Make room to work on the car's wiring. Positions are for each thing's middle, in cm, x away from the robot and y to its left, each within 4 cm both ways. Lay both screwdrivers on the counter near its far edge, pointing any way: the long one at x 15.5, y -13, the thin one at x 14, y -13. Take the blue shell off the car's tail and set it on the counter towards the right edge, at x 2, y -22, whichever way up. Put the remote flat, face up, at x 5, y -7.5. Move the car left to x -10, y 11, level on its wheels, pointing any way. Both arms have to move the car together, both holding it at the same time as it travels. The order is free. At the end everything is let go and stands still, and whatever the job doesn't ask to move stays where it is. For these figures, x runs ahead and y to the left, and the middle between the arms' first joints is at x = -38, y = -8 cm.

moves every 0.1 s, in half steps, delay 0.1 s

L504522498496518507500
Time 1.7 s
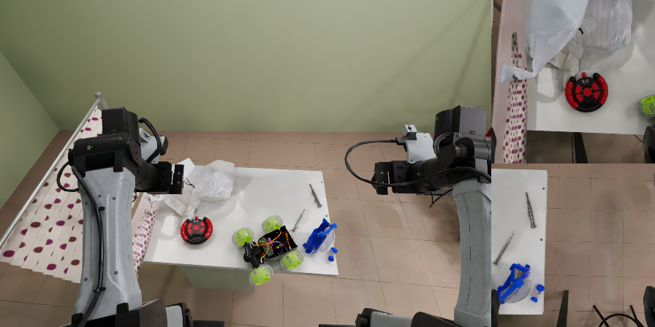C549 R582618339498583556600502500098 L443625339501590544600501497099

L508544500493536513500
L514578500488566524500
L521592501490590531500
L527598503494608533500
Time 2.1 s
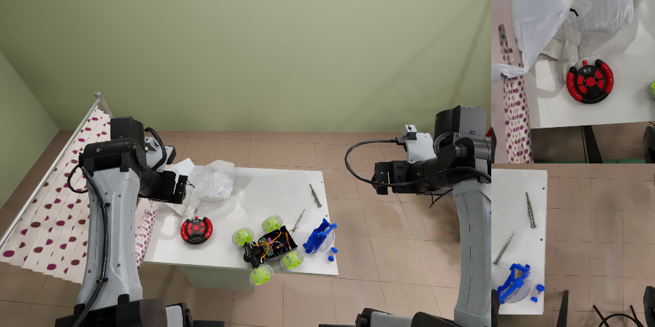C549 R582618339498583556600502500098 L444638337504594533597505475099

L526598505498618534500
L524596509502624530500
L527598512504626525500
L529600513505628521500
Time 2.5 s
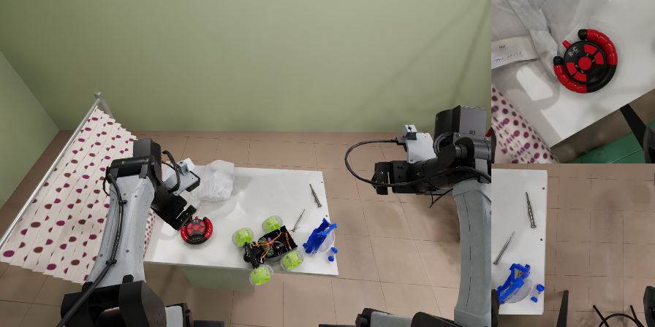C549 R582618339498583556600502500098 L445655335507597524567513427099

L532608513501630517500
L533610514500626511500
L532606516502620507500
L528592520504586501500
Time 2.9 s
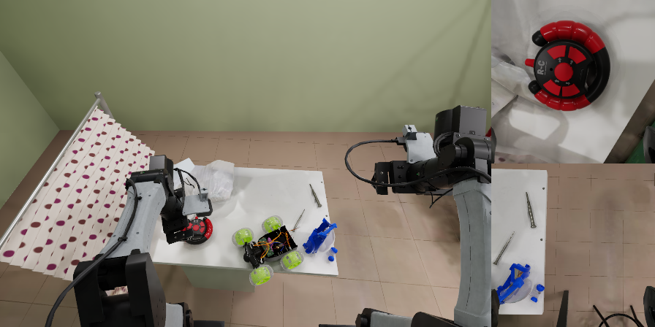C549 R582618339498583556600502500098 L446673337511598514515513402099

L525580523507554498500
L522548520507530496500
L520522513505518494500
L517506508503512494500
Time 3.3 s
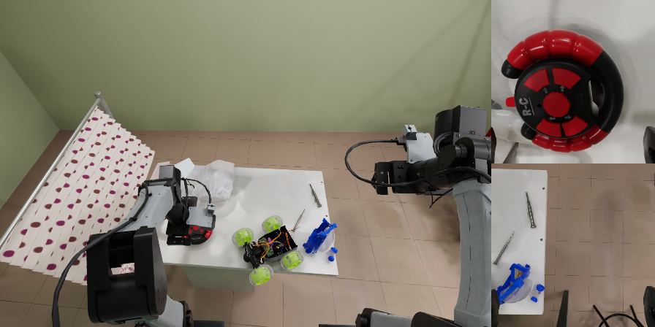C549 R582618339498583556600502500098 L447683340511598515495516401099

L517504499500510494500
L518504495497508492500
L518504492496506493500
L519504491496506493500
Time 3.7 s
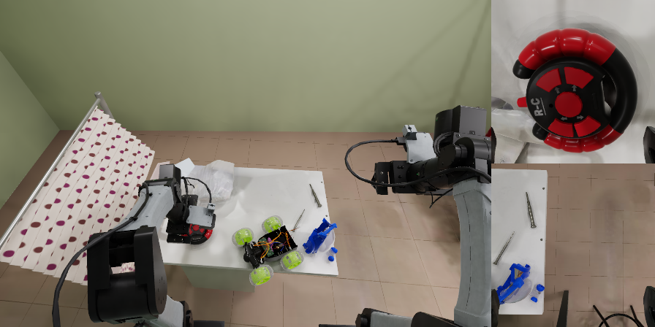C549 R582618339498583556600502500098 L447683341511598517493518402099

L518504489496506493500
L518504489496506493500
L517506491496506493500
L518506489496504493500
L518504489496504493500
L517506488494504492500
L517506488494504492500
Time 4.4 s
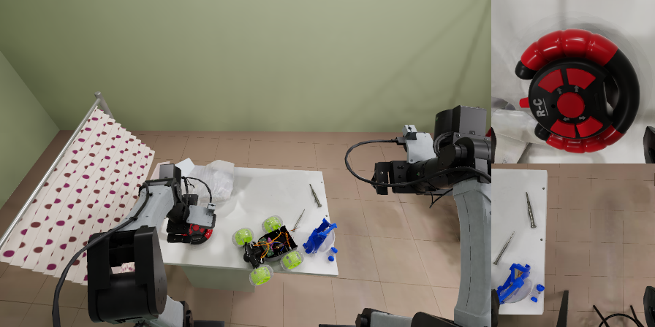C549 R582618339498583556600502500098 L447683342511598517493518402099

L517506488494504492500
L529516483494506492500
L539526479494506492500
L536534485494506495500
L525534496497502494500
L514528505
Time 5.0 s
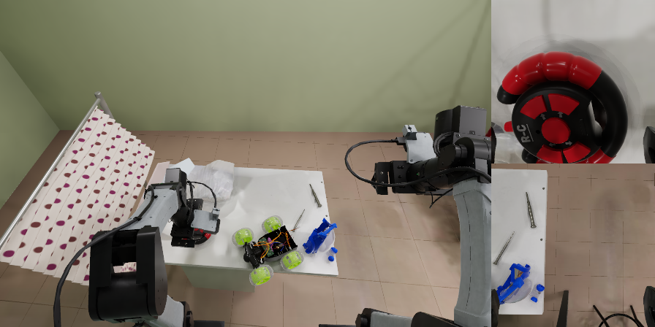C549 R582618339498583556600502500098 L451687340513598515489516402099

L512524505
L511520502
L513520501496498496500
L513522501496498496500
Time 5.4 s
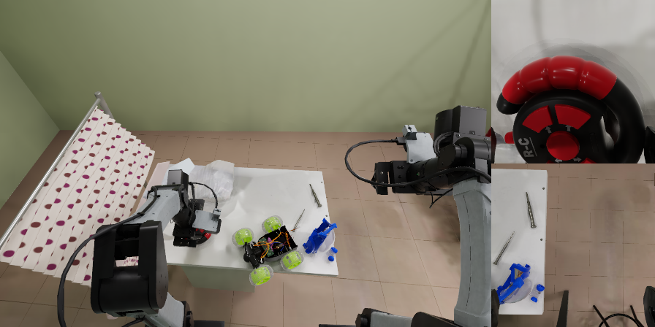C549 R582618339498583556600502500098 L451689342513598516489518402099

L513524498496498496500
L511522500496498496500
L511516497
L511512497
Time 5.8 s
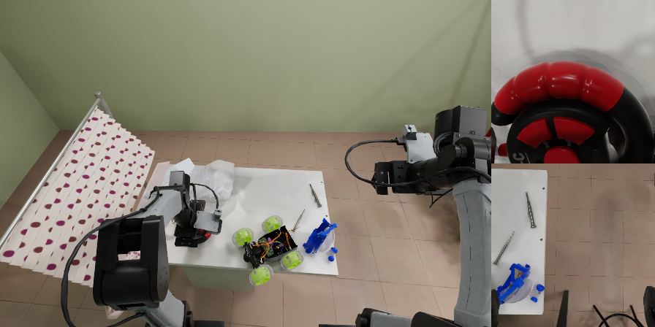C549 R582618339498583556600502500098 L451692342513598515490517402099

L511506494
L510506493
L510506493
L510506493
L510506493
L510506493
L510506493
L510506493
L508504494
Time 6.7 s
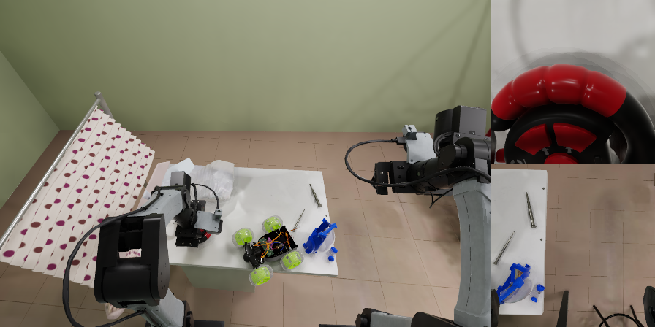C549 R582618339498583556600502500098 L452693343514598515490516402099

L505502494
L504502496
L503502497
L503502497
L503502497
L503502497
L503500497
L501500496
hold
L501500496
L501500496
L501500496499500499460
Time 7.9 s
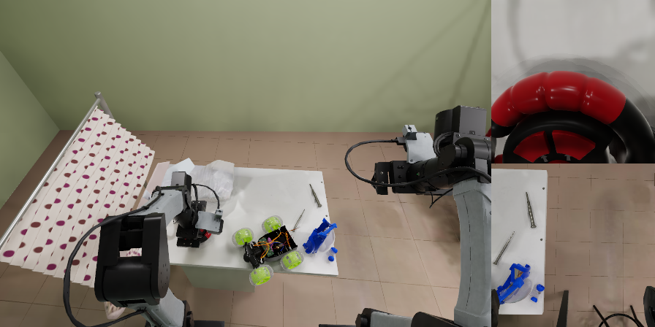C549 R582618339498583556600502500098 L452693342514598515491516402099

L501500496499500499460
L500500497500500500460
L500500497500500500460
L501500496499500499460
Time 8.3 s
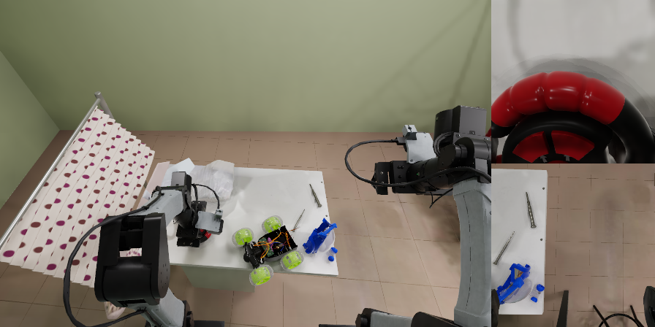C549 R582618339498583556600502500098 L452693342514598515491516402096

L500480497
L501458496
L500422497
L501386499
L502356504
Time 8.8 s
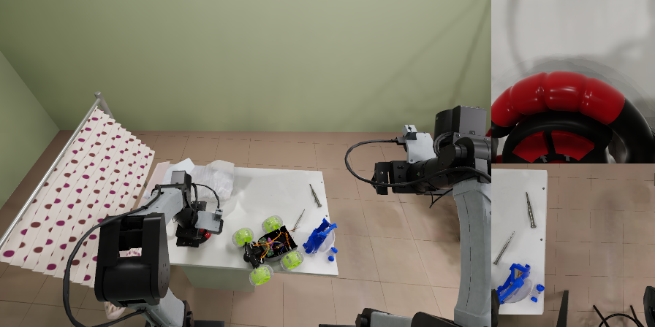C549 R582618339498583556600502500098 L452688342515598512491514401096

L500346497
L515378495
L530412498
L528448491494500500490
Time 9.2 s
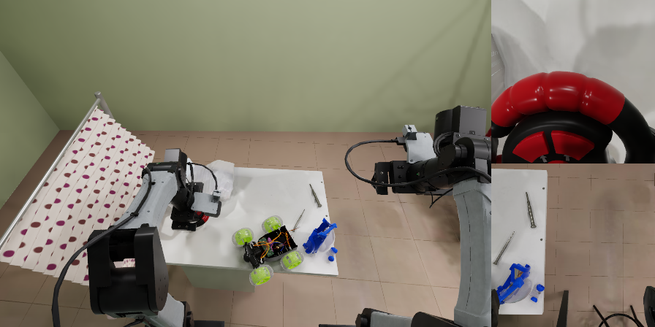C549 R582618339498583556600502500098 L454670346515597517490518402096

L514468488
L500480489
L496480493
L496480496
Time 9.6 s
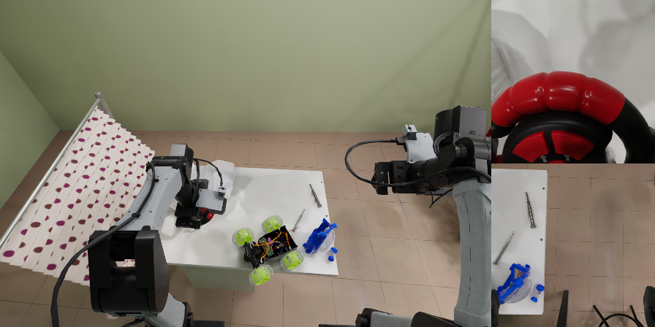C549 R582618339498583556600502500098 L456669345515598514490516402096

L496480499
L496480499
L496480499
L496480499
L496480499
L496480499
L494480500
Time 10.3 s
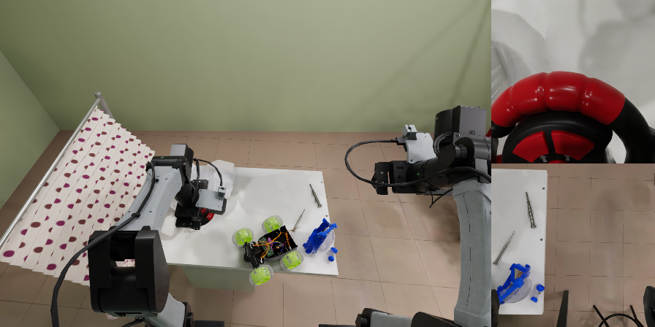C549 R582618339498583556600502500098 L456668345515598514490515402096

L496484502
L496490499
L496494499
L496494499
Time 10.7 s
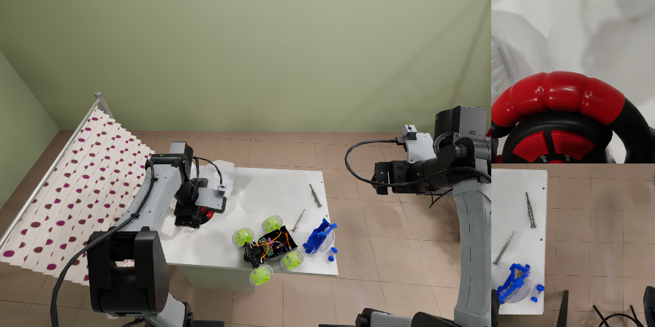C549 R582618339498583556600502500098 L456667345515598514490515402096

L496494502
L496494502
L496494502
L496494502
L496494502
L496494502
L496494502
L496496502
L496496499
L496498499
L496498499
L496498499
L496498499
L496498499
L497498500
hold
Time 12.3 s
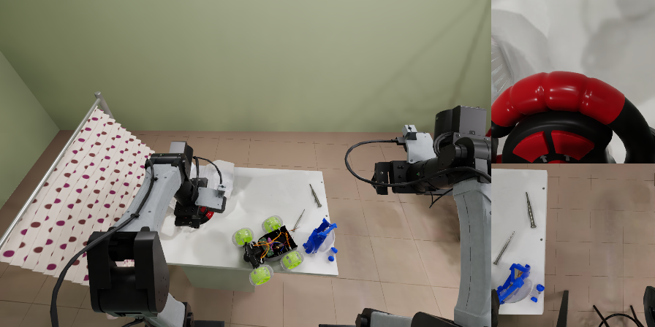C549 R582618339498583556600502500098 L456666345515598514490515402096

hold
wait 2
L520500513
L542504525
L566508540
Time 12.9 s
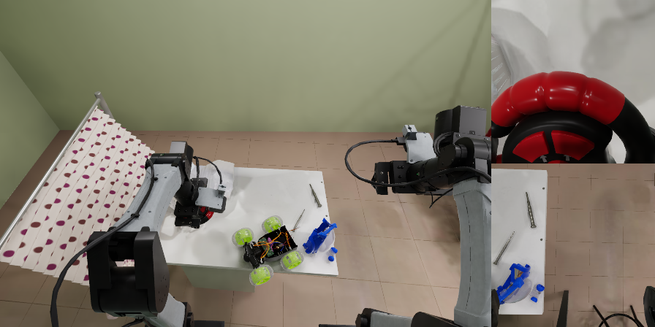C549 R582618339498583556600502500098 L458666346514598514490516402096

L580516552
L577528558
L577532561
L577528564
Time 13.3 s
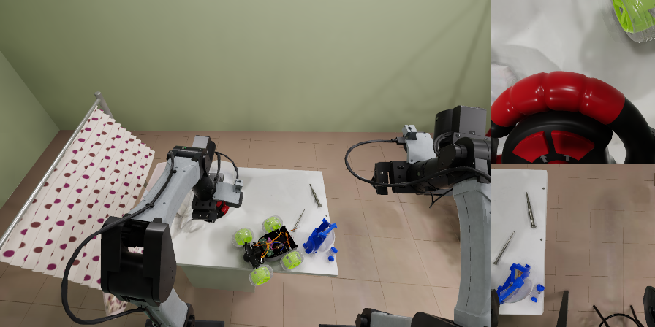C549 R582618339498583556600502500098 L470667351514598512488514402096

L577524567
L580526567
L580528567
L582532565
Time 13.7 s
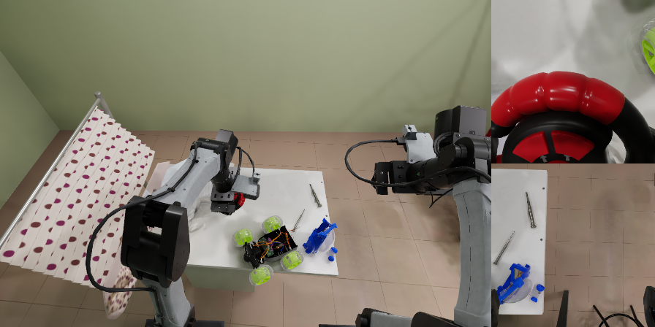C549 R582618339498583556600502500098 L482668358514598513489514402096

L583534564
L583538561
L580540558
L573556551
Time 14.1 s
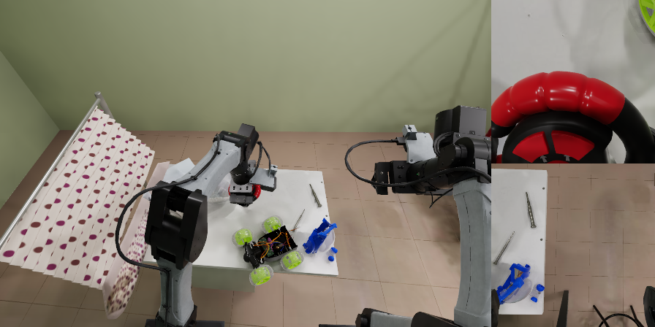C549 R582618339498583556600502500098 L494670367515598515489516402096

L567574546
L557582539
L545588534
L535582533
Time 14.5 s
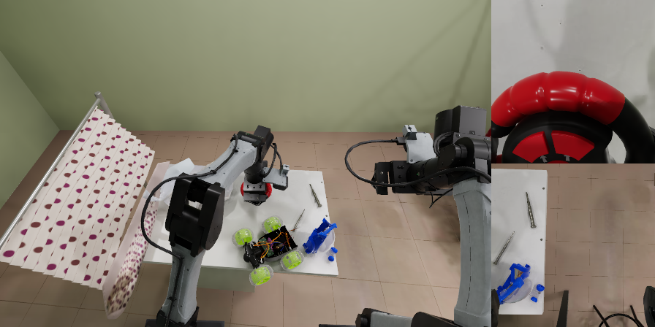C549 R582618339498583556600502500098 L502679371513598511490513401096

L526570527
L521570522
L519574515
L517578508
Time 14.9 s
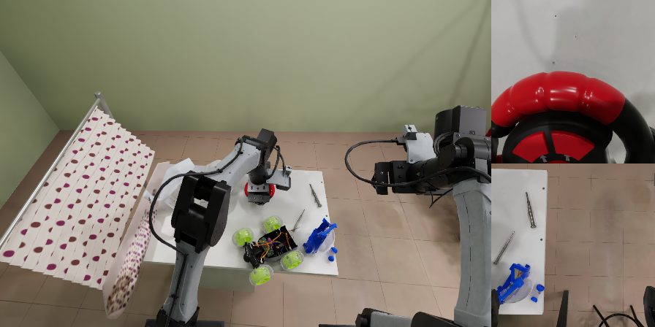C549 R582618339498583556600502500098 L504682374515598515491516402096

L514574505
L514568502
L513564504
L513566504
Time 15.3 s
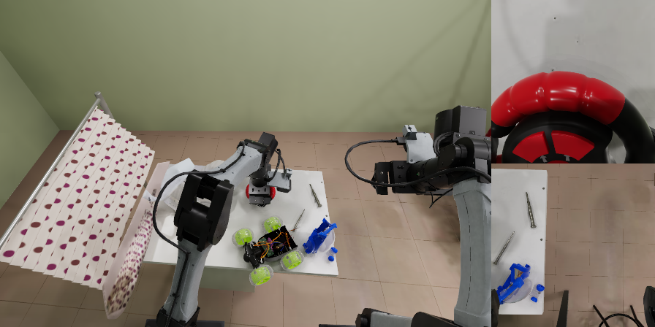C549 R582618339498583556600502500098 L505686375515598515491517402096

L513570501
L513572501
L511566500
L511558500
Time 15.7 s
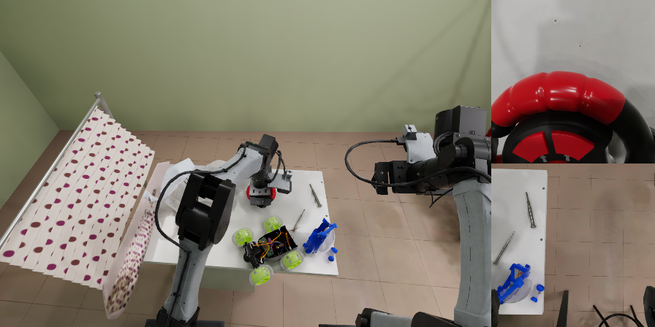C549 R582618339498583556600502500098 L506689375515598515491517402096

L508552497
L508550497
L508550497
L508550497
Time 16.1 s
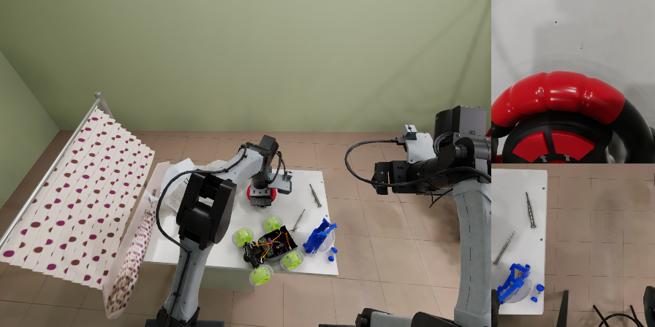C549 R582618339498583556600502500098 L506689375515598515491517402096

L508550497
L508550497
L508550497
L506544497
L503528497
L501518499
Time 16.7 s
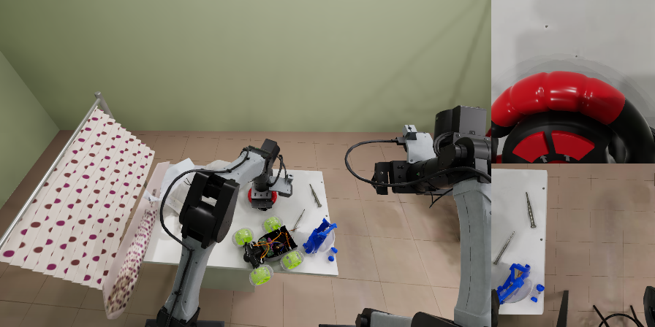C549 R582618339498583556600502500098 L507693375514598515491516402096

L500518497
L500518497
L500518497
L500518497
L500518497
L500516497
L500516497
L500516497
L500516497
R500500500500500500460 L500516497497500500514
R500500500500500500460 L500516497
R500500500500500500460 L500516497
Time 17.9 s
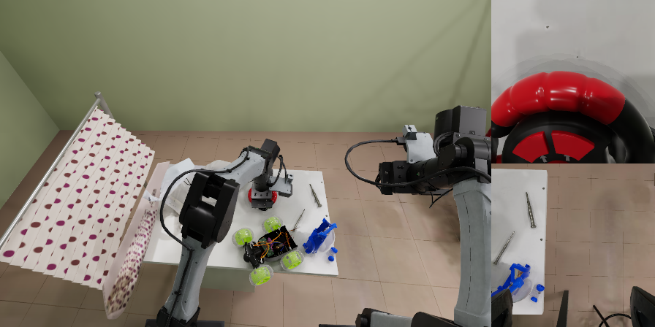C549 R582618339498583556600502500059 L507693375514598515491516402097

R500500500500500500473 L500516497
R500500500500500500482 L500516497
R500500500500500500495 L500516497
L500516497
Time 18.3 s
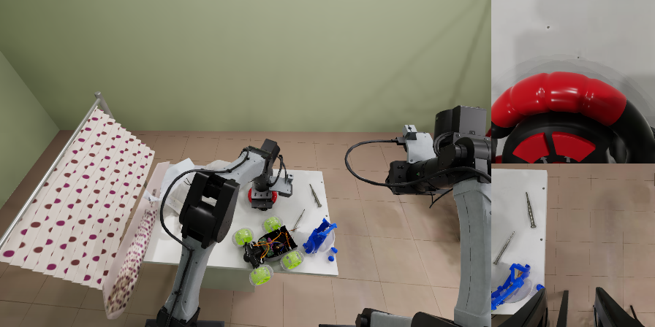C549 R582618339498583556600502500033 L507693375514598515491516402097

L500516497
L500516497
R491520513496498499500 L496492493
R483540527490496499500 L493468490
R468576552480494498500 L488440486
R462600574476494497500 L485412484
R456614585474496495500 L484388482497480497500
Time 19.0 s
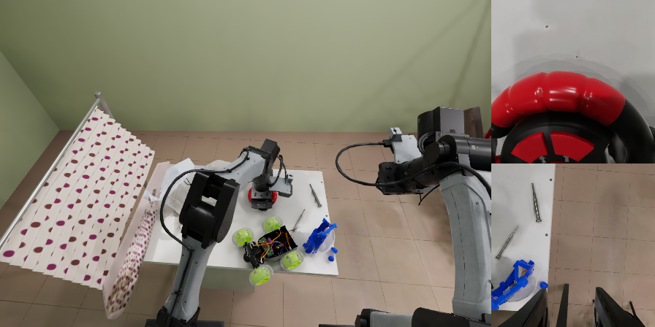C549 R576627345495588547600503507033 L506693375513598513490515402098

R458616589476498494500 L484366482497460494500
R459612591479498494500 L482358478495432490500
R458612589479498494500 L481356477495412487500
R456614588477496495500 L473372458494398486500
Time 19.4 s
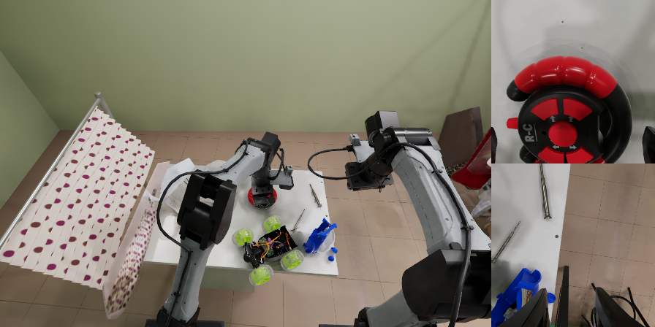C549 R568647358494595531599502512033 L506682373512598513515511402098

R455610586477496495500 L467388445491390486500
R454600594480494498500 L458410419491388486500
R454594594480494498500 L450430401490386485500
R458594581482494499500 L447446396490386485500
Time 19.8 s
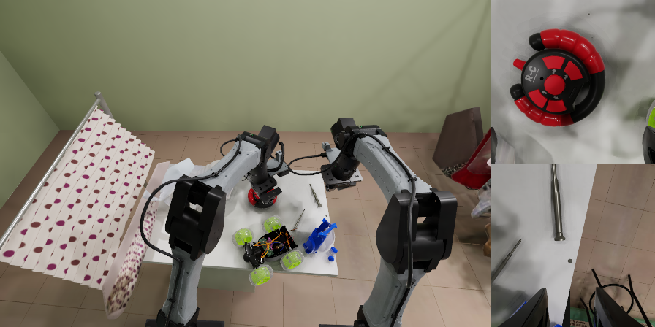C549 R560667373494599515598503518033 L503673363510599513563504422098

R461596562479494499500 L454450411497384483500
R473584532484498499500 L458452422501384482500
R484570515492500500500 L459456426504384481500
R491540497 L462456429506384481500
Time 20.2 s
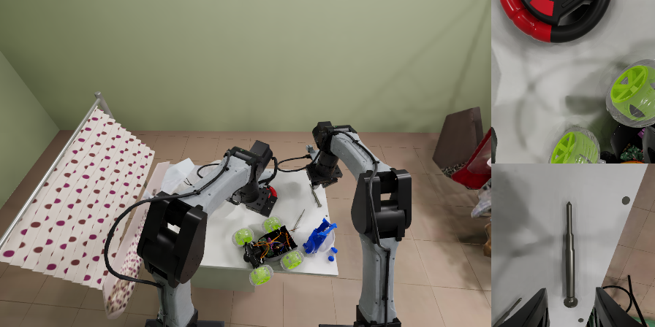C549 R556681381494600508598504520033 L497672347507599511594497466098

R494524495 L461458431506384481500
R494516495 L465468438508388480500
R496514493 L467480447506392481500
R495512490494502500500 L475502466508422486500
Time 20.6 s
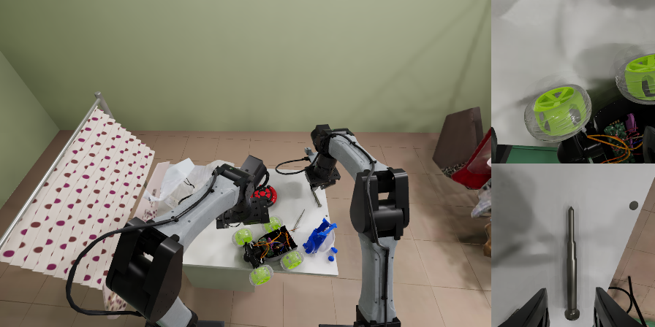C549 R555683382494599510598504521033 L492671335506599513598492519098

R495512487493502499500 L484518482510452490500
R495512487492502500500 L491508497511474494500
R495512487492502500500 L497488509513488495500
R495512487493502499500 L501470517515494495500
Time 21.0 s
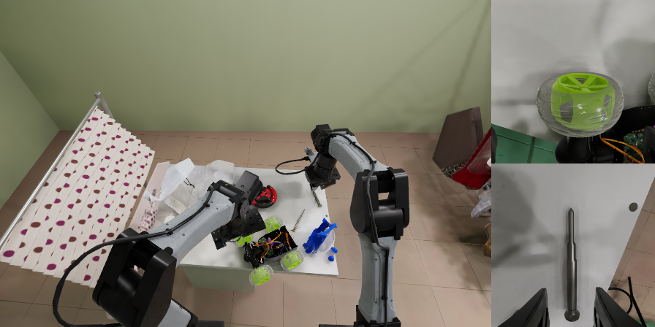C549 R555683382494599510598504521033 L491677332505599512592491538098

R495512490494502500500 L498468511514496497500
R495512490494502500500 L495470509513498498500
R495512490494502500500 L495470506510498498500
R495512487492502500500 L495470506510498498500
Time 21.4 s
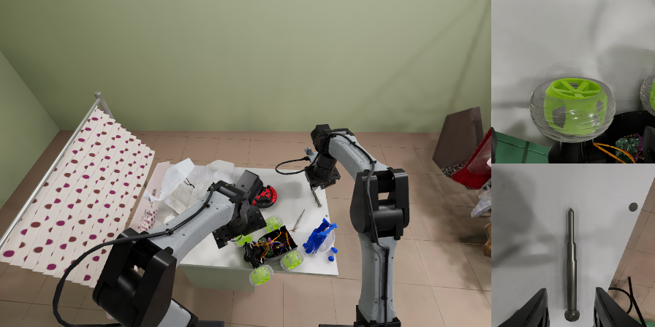C549 R555683382494599510598504521033 L491677333506599514592489539098

R495512487492502500500 L493470504510498498500
R495512487492502500500 L493470504510500498500
R495512490494502500500 L493470504510500498500
R495512490494502500500 L493470504510500498500
R495512490494502500500 L493470504510500498500
R495512490493502499500 L493470504510500498500
R495512487493502499500 L494474503508500500500
R495512490494502500500 L494482503
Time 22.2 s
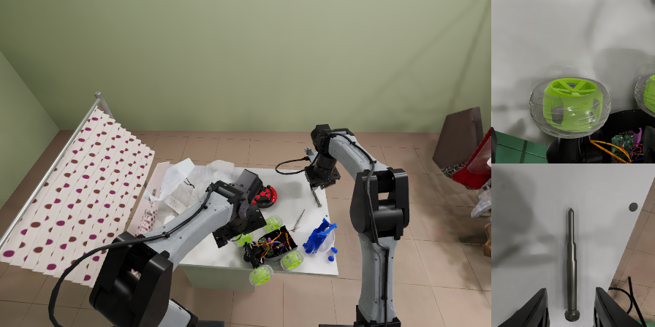C549 R555683382494599510598504520033 L491674333507598517591487539098

R497512492494502500500 L494492500
R497512492494502500500 L497496500
R498512490494502500500 L497496500
R497512492494502500500 L497496500
R498512490494502500500 L497496500
R498512490494502500500 L497496500
R498512490494502500500 L497496500
R498512490493502499500 L499494501
R498512490493502499500 L499494501
R498512490494502500500 L499496501
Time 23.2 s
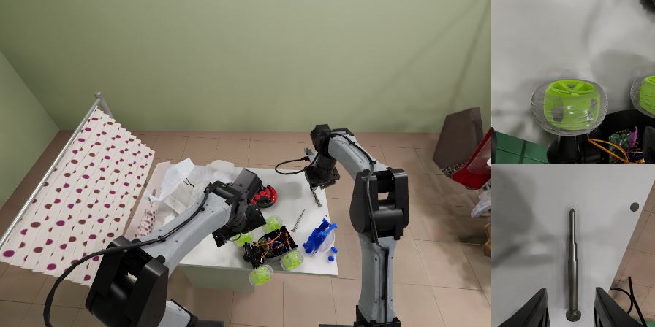C549 R555683382494599510598504520033 L491674333507598519591487539098

R497512492 L499496501
R498526490 L499494501
R501538487 L499496501
R501536487 L499496501
R501532493 L499496501
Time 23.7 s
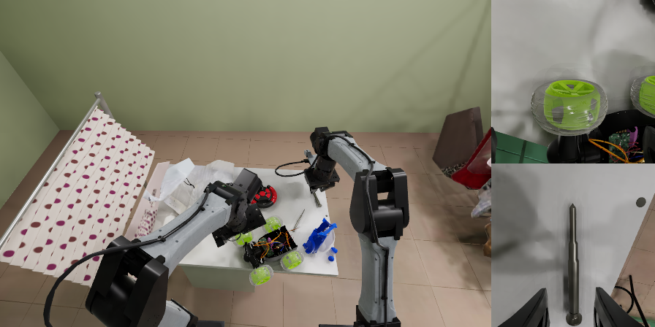C549 R555687380494600507598504520033 L491674333507598519591487539098

R500528497 L500494500
R501530496 L499496501
R501524496 L499496501
R503520497 L499496501
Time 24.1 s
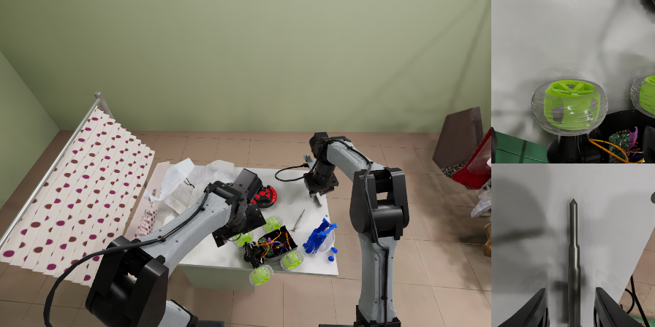C549 R556690380494600507598504520033 L491674333507598519591487539098

R503520497 L500494500
R504522496 L500496500
R503522494 L500496500
R504518496 L500496500
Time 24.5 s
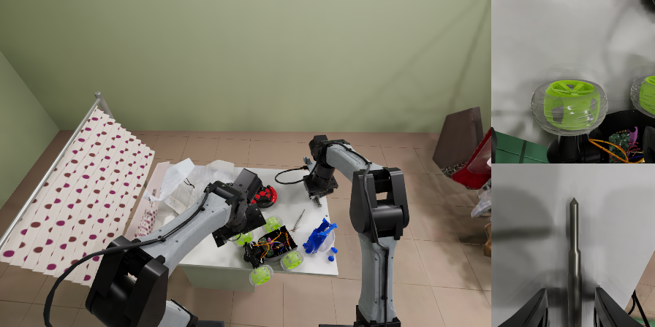C549 R556693379494600508598504520033 L491674333507598519591487539098

R503512497 L500496500
R503512494 L500496500
R503512494 L499494501
R503512494 L500496500
R503512494 L500496500
R503512494
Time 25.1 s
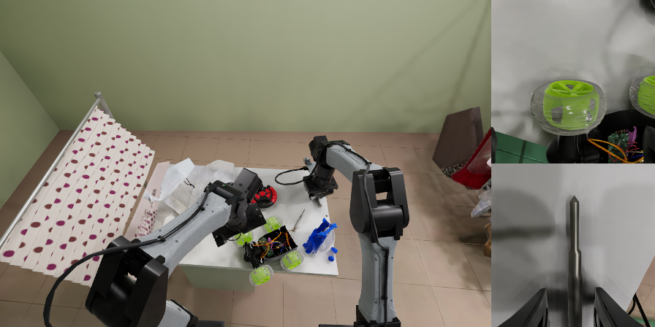C549 R556693379494600508598504520033 L491674333507598519591487539098

R503512494
R503512494
R501512493
R501512493
R501512493
R503512494
R503512494
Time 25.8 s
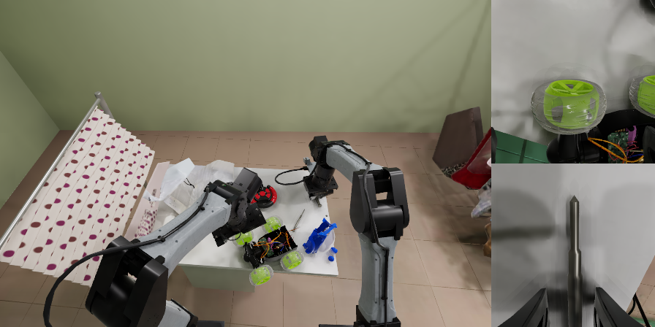C549 R556693379494600508598504520033 L491673333506598519591487539098

R503512494497498500468
R503512494497498500468
R501512493496498499487
R504506493496500499493
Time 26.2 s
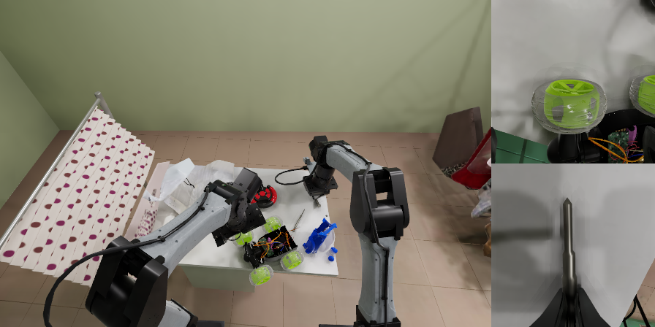C549 R555693380494599509598504520008 L491673333506598518591487539098

R505508491496500499493
R503506491496500499493
R503490491
R503472491
R503450494
R501430496
R496432502
R492446500
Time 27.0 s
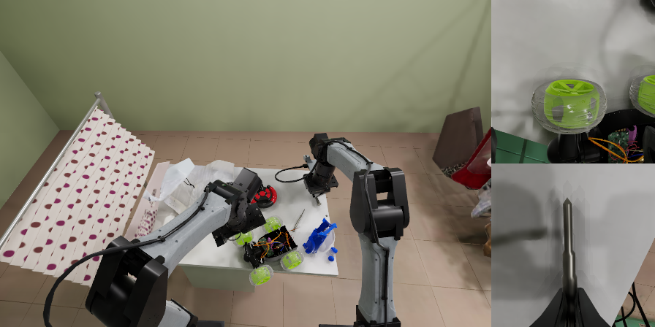C549 R555688381494599509598504520008 L491673333506598518591487538098

R490460496
R486472495493500499493
R486476498493500499492
R486484498493500499493
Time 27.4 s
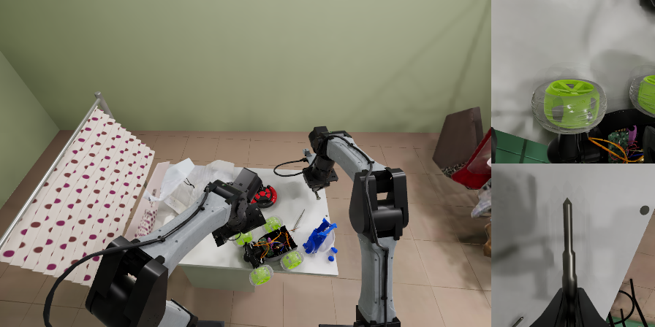C549 R553684383493599511598504521008 L491673333506598518591487538098

R491492492490500499493
R495494487490502499493
R498494487493502499493
R500492489493502499493
